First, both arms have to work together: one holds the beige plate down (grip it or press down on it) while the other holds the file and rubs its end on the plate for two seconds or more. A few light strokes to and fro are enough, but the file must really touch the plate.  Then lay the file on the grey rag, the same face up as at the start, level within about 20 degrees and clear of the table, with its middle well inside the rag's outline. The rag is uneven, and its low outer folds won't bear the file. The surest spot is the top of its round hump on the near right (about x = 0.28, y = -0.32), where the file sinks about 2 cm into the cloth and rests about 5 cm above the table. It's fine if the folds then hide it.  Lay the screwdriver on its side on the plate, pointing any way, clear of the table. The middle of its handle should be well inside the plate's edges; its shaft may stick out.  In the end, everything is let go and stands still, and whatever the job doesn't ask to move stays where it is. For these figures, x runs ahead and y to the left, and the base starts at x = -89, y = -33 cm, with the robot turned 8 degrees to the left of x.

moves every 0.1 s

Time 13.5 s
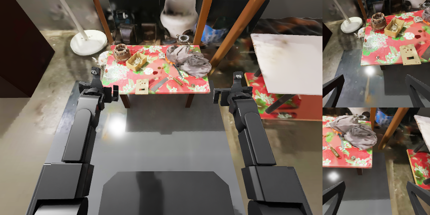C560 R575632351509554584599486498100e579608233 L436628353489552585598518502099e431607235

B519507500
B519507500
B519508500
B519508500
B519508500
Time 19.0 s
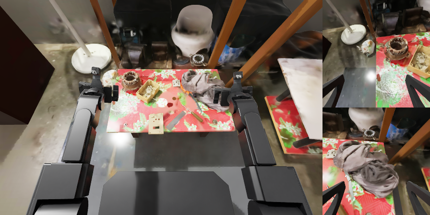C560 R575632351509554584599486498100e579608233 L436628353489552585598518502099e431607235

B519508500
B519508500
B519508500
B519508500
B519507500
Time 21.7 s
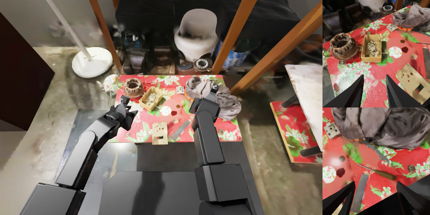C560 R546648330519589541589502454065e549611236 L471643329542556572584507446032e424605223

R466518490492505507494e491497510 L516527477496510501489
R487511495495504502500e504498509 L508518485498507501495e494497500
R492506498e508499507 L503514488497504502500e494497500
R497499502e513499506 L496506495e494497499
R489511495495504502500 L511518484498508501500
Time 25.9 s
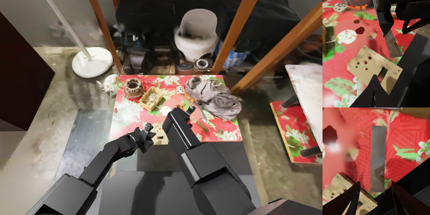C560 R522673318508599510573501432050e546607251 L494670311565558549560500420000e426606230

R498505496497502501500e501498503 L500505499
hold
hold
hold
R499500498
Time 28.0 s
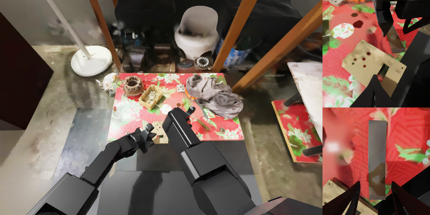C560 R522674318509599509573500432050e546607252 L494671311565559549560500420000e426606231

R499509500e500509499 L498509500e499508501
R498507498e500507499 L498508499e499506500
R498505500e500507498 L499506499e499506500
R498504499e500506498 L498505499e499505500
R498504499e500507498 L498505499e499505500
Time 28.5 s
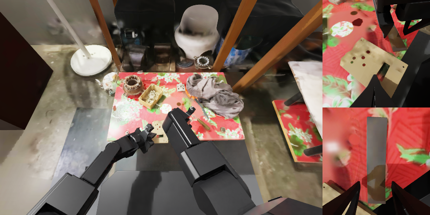C560 R522674318509599508573499432050e546607252 L494671311565559549560500420000e426606231

R499504501e500507499 L499505500e499506501
R498504500e500506499 L498505501e499505501
R498504499e500507498 L499505500e499506500
R499504501e500507498 L499505500e499506500
R499504501e500506499 L499505500e499505500
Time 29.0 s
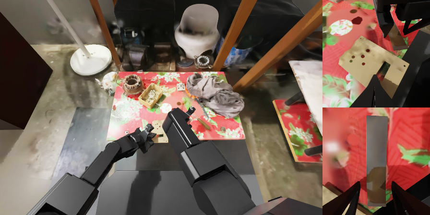C560 R522674318509599508573499432050e546607252 L494671311565559549560501420000e426606231

R499503500e500506498 L498504500e499505500
R499503500e500505498 L499503500e499504500
R498502499e500504498 L498502500e499502500
R499502500e500503499 L498502500e499502500
R499502500e500503499 Le499502500
R499502500
R499502500
R499502500
R499502500 L499501501
R499502499 L498501501
R499502499 L499502500
R499502500 L499502500
hold
R499502500
R499502499 L499501500
R499502499 L499501500
R499502500 L499502501
L499502501
R499502500
R499504499500499501500 L499502500
R499505499500498501500 L499502500
R499504500500498501460 L499502500
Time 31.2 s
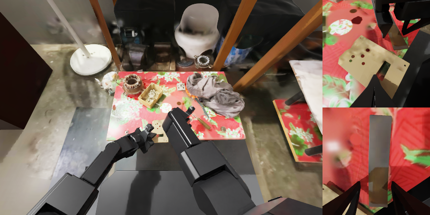C560 R522674318508599509574500433042e546607252 L494671311565558549560501420000e426606231

R500503499500499500460e505501502 L499502500
R500504498500500500466 L499502500
R503504498500499500475 L499502500
R504504498499500500476 L499502500
R504504498499500500476
R504502499 L499503499
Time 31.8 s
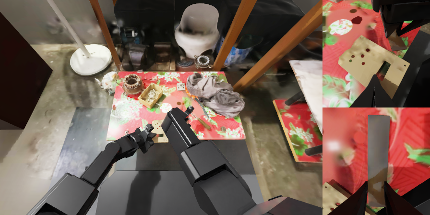C560 R521674318507599509575501433026e547607253 L494671311565558549560501420000e426606231

R505501498 L498504498
R504491499500495500490 L498506497
R503482500501490500490 L498507497
R505477504502483499490e537499512 L498506497
R503474506501479499490e541495520 L498506497
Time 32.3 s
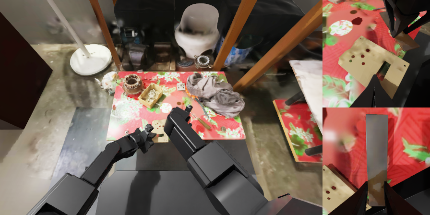C560 R521669314505600504585497447025e555606255 L494671311565557550560500420000e426606231

R506480512501471497490 L498506498
R502484516500467498490 L498506498
R501489511497466498490 L498506497
R503492509497466497490 L498506497
R505493509496467497490 L498506497
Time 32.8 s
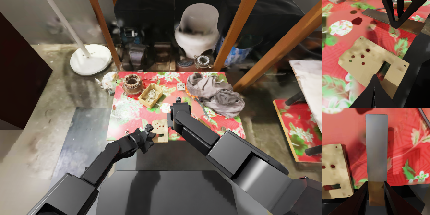C560 R522665317508600500599492506025e570600266 L494671311565557550560500420000e426606231

R503493509496466498490e523480529 L498506498
R503493509496466498490e520478530 L498506498
R506492510497466496490 L498506498
R504494508496467497490 L498506497
R504496506495467497490 L498506497
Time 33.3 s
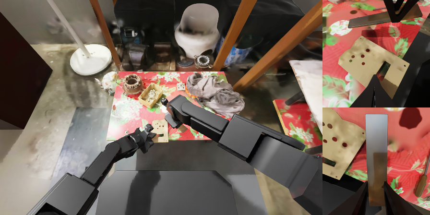C560 R521662320512599497575493566025e577591279 L494671311566557550560500420000e426606231

R507497507495468496490 L498506498
R509497509495468495490e503473530 L498505498
R508497509495469496490e499472531 L498506498
R509497511496468496490 L498506497
R508502507496476497490 L498506497
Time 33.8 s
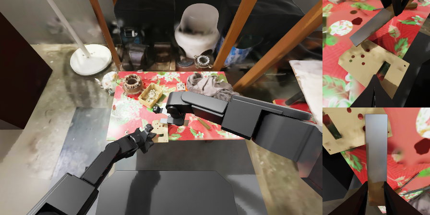C560 R522660322520598497523499597025e577580291 L494671311566557550560500420000e426606231

R507508504497484497490 L498506498
R502509502498491498490 L498506498
R497507502500497499490 L498506497
R494502503 L498506497
R496500502e496495506 L498505498
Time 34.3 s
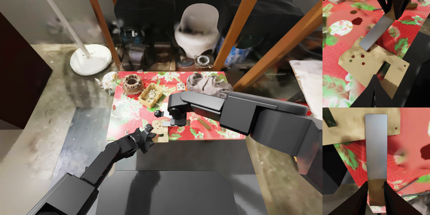C560 R524664322523597496513501599025e574577294 L494671311566557550560500420000e426606231

R497500502e497495506 L498505498
R497498503 L498505498
R497499502 L498505498
R497499501 L498505498
R497499501 L498505498
R497499501 L498505498
R497499501 L498505498
R497499501 L498505498
R497499501 L498505498
R497500501 L498505498
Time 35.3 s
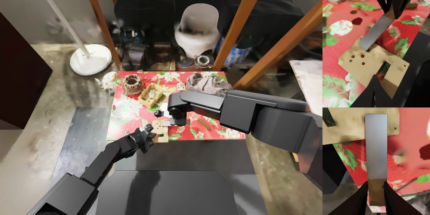C560 R525663323523597497512500599025e574576295 L494671311566557550560500420000e426606231

R497500500 L498505498
R498501500 L498505498
R497501500 L498505498
R494503500 L498505498
R491506501 L498505498
R490509501 L498505498
R492510501 L498505498
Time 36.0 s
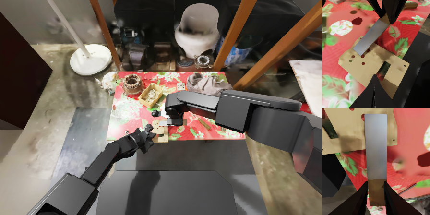C560 R521665323521598497512500599025e571576295 L494671311566557550560500420000e426606231

R497509500 L498505498
R500509498 L498505498
R506508497 L498505498
R511508496 L498505498
R517507496 L498505498
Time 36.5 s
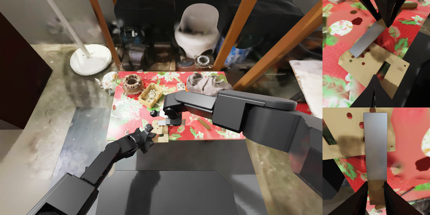C560 R519666324520598498512500599025e569576296 L494671311566557550560500420000e426606231

R521507495e514498500 L498505498
R525507495e516497500 L498505498
R524506495 L498505498
R517505496 L498505498
R513504496 L498505498
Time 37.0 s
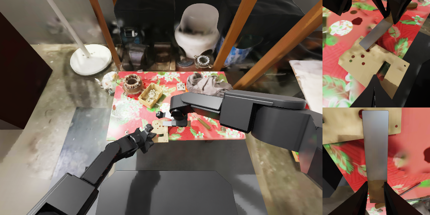C560 R526667323522598497512500599025e573575296 L494671311566557550560500420000e426606231

R506504496 L498505498
R503504497 L498505498
R497503498 L498505498
R492502498 L498505498
R486502499 L498505498
R483501499 L498505498
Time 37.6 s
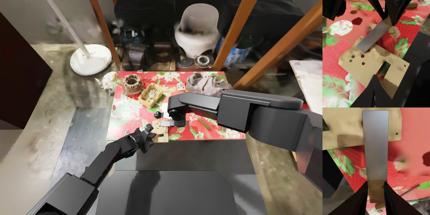C560 R523667323522598497511500599025e571576296 L494671311566557550560500420000e426606231

R486502500 L498505498
R490502501 L498505498
R495503501 L498505498
R497504501 L498505498
R501506500 L498505498
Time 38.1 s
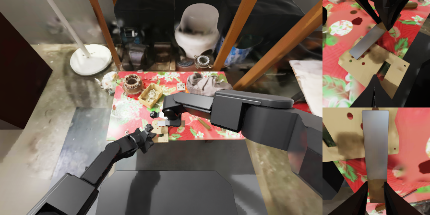C560 R519668323522598497512500599025e567576296 L494671311566557550560500420000e426606231

R504508499 L498505498
R510508497 L498505498
R515508496 L498505498
R519507496 L498505498
R525507496 L498505498
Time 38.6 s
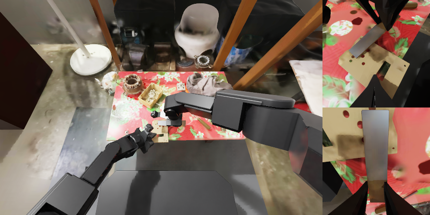C560 R521668324520598498512500599025e568576296 L494671311566557550560500420000e426606231

R526507496 L498505498
R521506494 L498505498
R513506493 L498505498
R509506493 L498505498
R504506494 L498505498
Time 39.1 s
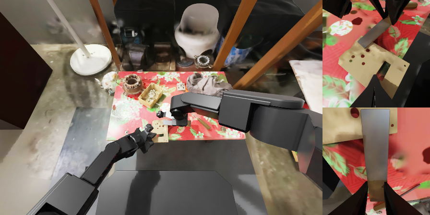C560 R527669324522598498513499599025e571575296 L494671311566557550560500420000e426606231

R502506494 L498505498
R498505494 L498505498
R493505495 L498505498
R487504496 L498505498
R483504496 L498505498
R488505497 L498505498
R494506497 L498505498
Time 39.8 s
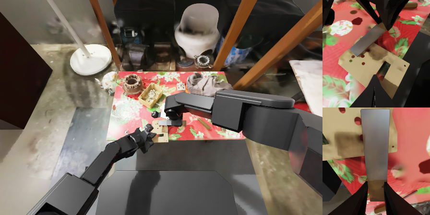C560 R521669324521598498512500599025e567576296 L494671311566557550560500420000e426606231

R499507497 L498505498
R501507496 L498505498
R502507496 L498505498
R502507496 L498505498
R502506496 L498505498
